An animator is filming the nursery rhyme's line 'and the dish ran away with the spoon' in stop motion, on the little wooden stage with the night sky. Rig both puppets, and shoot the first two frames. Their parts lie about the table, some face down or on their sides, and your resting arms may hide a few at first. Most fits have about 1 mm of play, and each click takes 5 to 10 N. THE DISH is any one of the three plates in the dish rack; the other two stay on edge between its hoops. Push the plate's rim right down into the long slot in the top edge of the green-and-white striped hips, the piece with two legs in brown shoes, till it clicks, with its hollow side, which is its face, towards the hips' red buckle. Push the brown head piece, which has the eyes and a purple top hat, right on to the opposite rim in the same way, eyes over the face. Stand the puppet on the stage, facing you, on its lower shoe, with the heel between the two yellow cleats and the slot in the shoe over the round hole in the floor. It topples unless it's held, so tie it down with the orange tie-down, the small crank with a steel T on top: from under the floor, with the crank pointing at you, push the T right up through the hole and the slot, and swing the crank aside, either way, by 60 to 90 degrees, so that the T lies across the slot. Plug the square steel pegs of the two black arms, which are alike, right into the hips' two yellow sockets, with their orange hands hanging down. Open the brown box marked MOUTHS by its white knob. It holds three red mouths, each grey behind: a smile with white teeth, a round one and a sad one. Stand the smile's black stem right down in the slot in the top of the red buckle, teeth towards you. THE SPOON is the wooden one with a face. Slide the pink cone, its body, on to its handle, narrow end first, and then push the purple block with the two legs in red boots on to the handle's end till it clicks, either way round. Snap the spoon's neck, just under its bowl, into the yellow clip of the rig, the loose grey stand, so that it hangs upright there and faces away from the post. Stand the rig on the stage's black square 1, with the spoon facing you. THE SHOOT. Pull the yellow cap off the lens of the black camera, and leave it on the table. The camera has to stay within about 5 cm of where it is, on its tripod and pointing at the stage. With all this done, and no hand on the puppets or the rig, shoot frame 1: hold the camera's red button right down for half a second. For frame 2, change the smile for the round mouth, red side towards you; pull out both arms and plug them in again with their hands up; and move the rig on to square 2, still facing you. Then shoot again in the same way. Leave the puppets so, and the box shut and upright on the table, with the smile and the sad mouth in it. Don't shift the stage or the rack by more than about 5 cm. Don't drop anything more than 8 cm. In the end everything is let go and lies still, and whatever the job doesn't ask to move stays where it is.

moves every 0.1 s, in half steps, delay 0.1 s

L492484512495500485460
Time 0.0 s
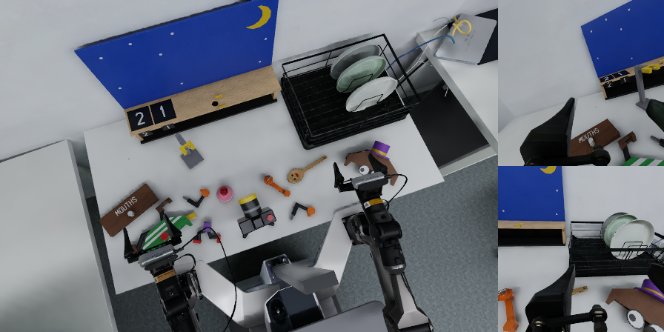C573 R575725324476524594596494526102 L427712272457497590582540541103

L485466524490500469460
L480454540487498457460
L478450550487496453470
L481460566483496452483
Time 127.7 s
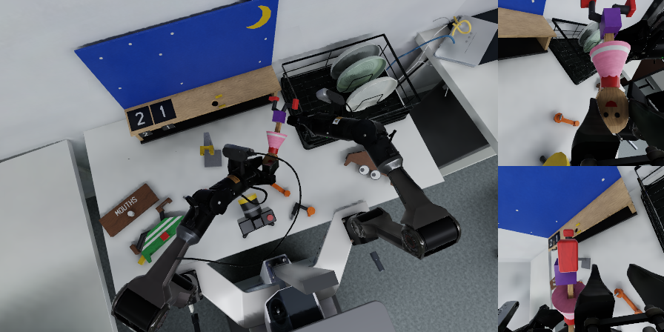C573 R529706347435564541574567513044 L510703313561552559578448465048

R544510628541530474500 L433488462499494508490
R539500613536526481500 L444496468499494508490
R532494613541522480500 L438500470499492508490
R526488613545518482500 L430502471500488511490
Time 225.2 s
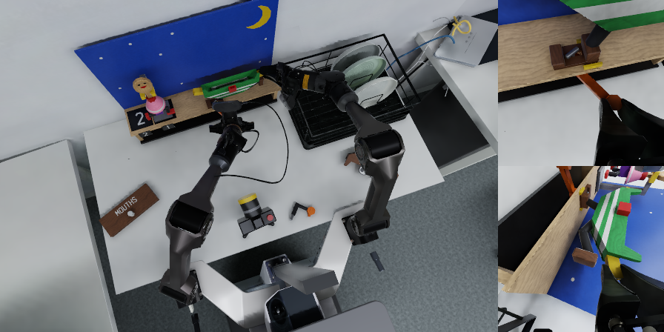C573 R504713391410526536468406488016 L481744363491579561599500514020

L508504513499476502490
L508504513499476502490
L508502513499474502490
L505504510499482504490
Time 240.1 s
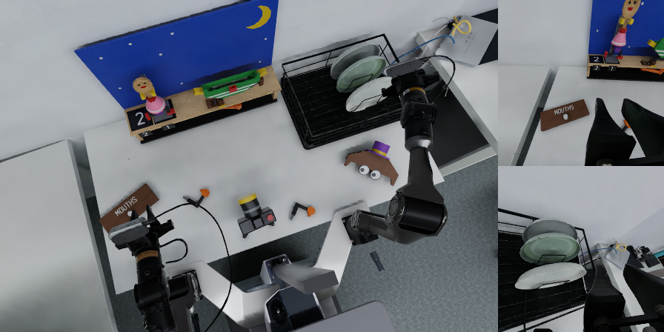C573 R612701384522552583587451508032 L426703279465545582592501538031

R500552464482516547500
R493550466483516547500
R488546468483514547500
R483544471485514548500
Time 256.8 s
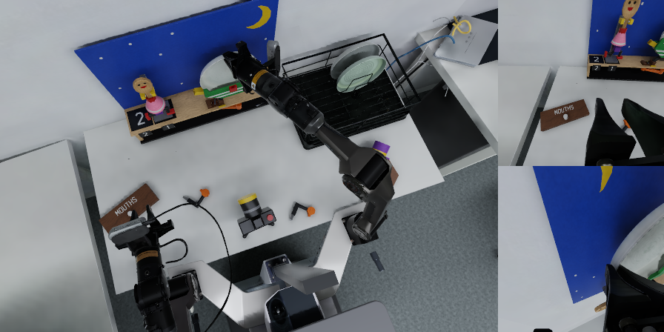C573 R480678380436532570511594467004 L426703279465545582592501538031

R501520504
R502520505
R502518505
R501516503
R501516503
R501516503
R501514503
R501514503
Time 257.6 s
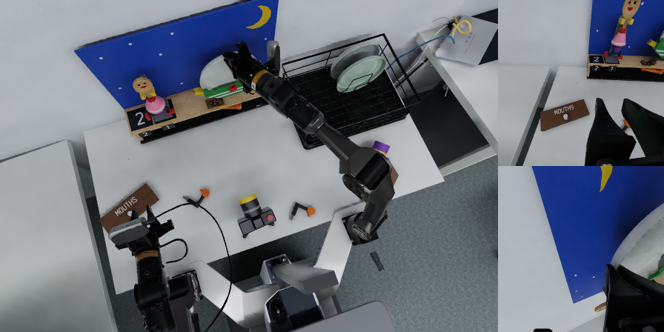C573 R480678381436531570510594468004 L426703279465545582592501538031

R501514503
R501512503
R501512503
R501512503
R501510503
R501510503
R501510503
R499510502
R499508502
R499506502
R499506502
R500506500
R500506500
R500506500
R500506500
R500506500
R500506500
R500506500
R500506500
R499490497501500503523
R498474495502498505523
R513464475502498507516
R528440450505496510500
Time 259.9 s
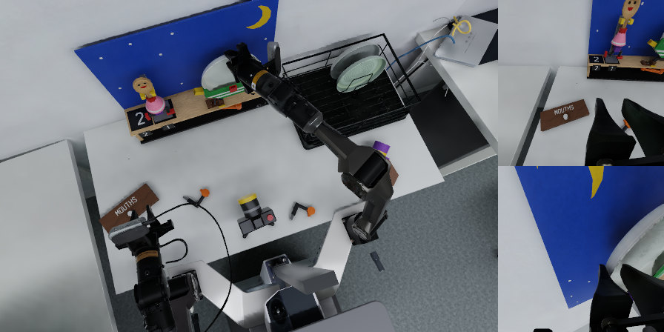C573 R481682382438535570514593466026 L426703279465545582592501538031

R555430451506500506500
R575422463509504503500
R566424474509504503500
R572420489513506500500
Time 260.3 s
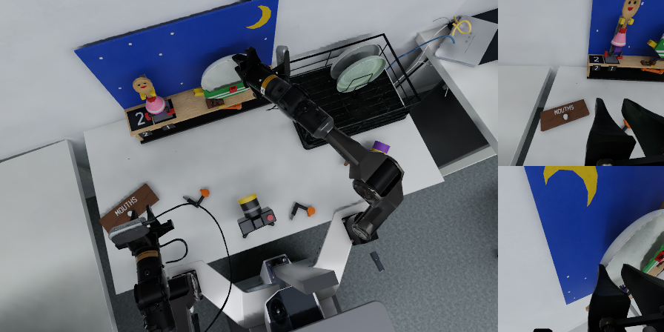C573 R489682378440538571517592465026 L426703279465545582592501538031

R573404496517506500500
R581382499523506502500
R560380493524502510500
R560382491525502509500
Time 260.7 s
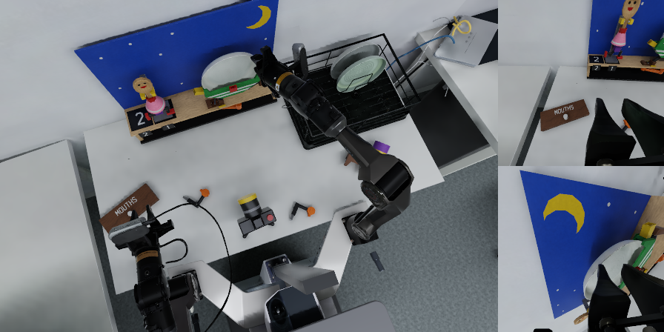C573 R501683380449546573527589463026 L426703279465545582592501538031

R565386489523502506500
R579388492523504500500
R560392487523502506500
R560394485524500504500
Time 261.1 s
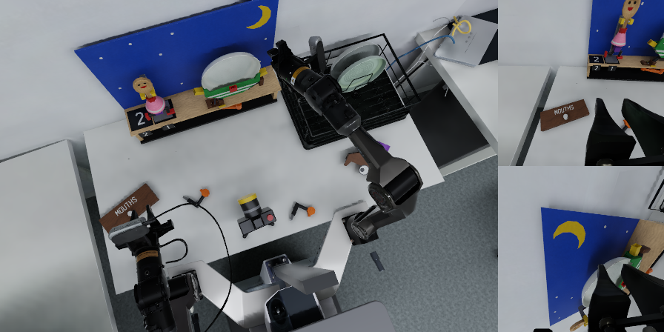C573 R513680382455548575533587464026 L426703279465545582592501538031

R565396483523500502500
R581398482524502498500
R558398480525500502500
R559402478523500500500
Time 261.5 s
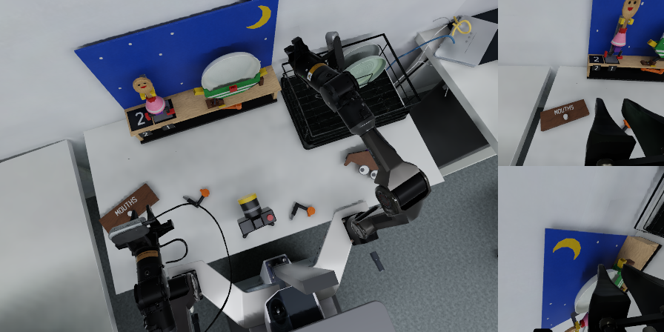C573 R526678383462551577541584464026 L426703279465545582592501538031

R566406476524500498500
R581410475524502493500
R559408476523500500500
R558414474524498498500
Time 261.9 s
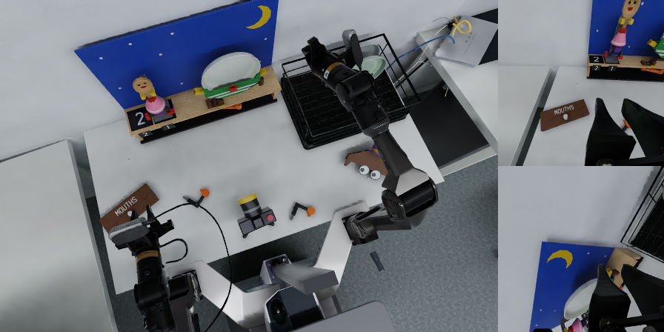C573 R538678383469555577549579464026 L426703279465545582592501538031

R563418471523498495500
R576422470522498491500
R554418474523498495500
R552424472524498493500
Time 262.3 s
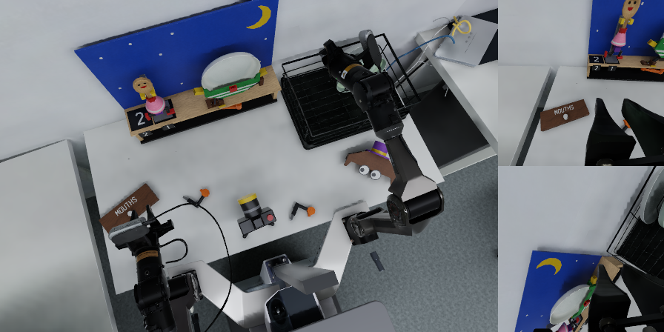C573 R548678381474558577556574463026 L426703279465545582592501538031

R557430469522498491500
R571438466522498486500
R549430470522498493500
R547436470522496493500
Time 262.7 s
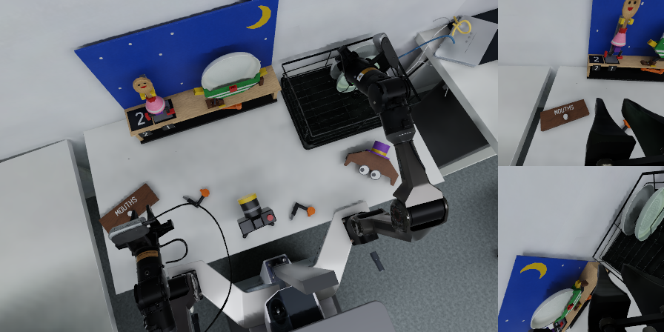C573 R559681378480563575565566462026 L426703279465545582592501538031

R551444469520496490500
R564454467520494484500
R543444475520496490500
R540448476521494488500
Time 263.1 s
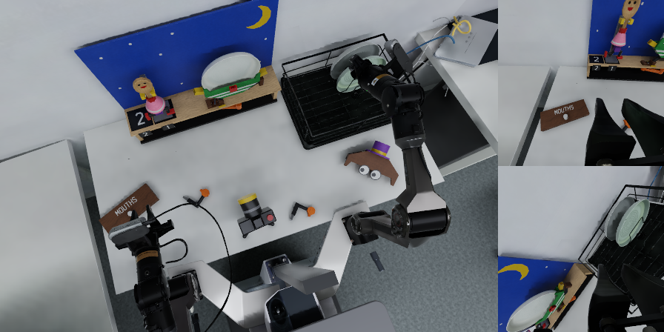C573 R571686374486568572573557461026 L426703279465545582592501538031

R543456473519494488500
R555466470516494484500
R537456479519496490500
R534460480519494490500
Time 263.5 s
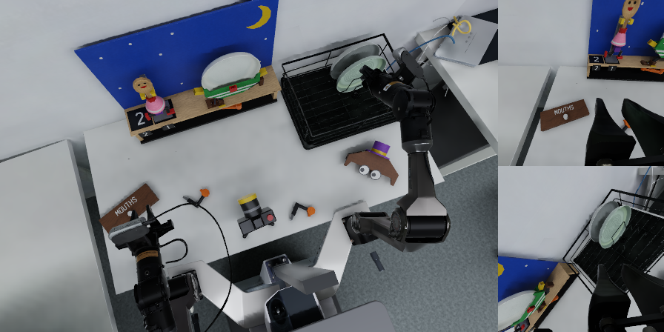C573 R581692370490573568579547460026 L426703279465545582592501538031

R536468481519494488500
R546478478516494484500
R531464485519496490500
R531468490519494490500
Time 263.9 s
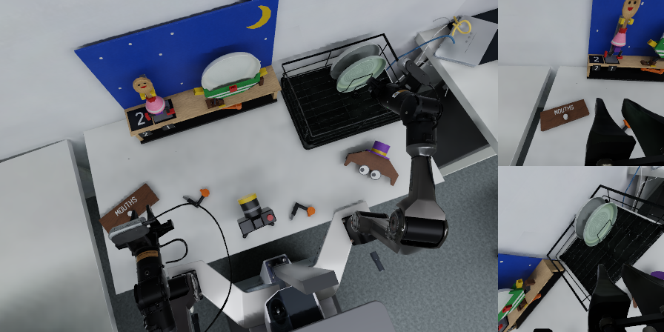C573 R589699366493578563583539461026 L426703279465545582592501538031

R534476488517494489500
R541488487513494486500
R527472495517496489500
R527474495517496489500
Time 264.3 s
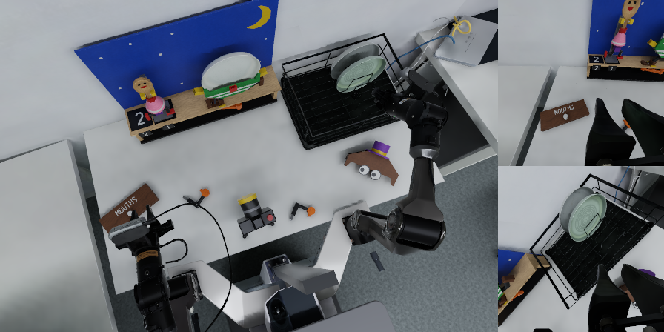C573 R595708362495582557587532462026 L426703279465545582592501538031

R531484496516496491500
R539498492512494489500
R527482501516496491500
R528484505516496491500
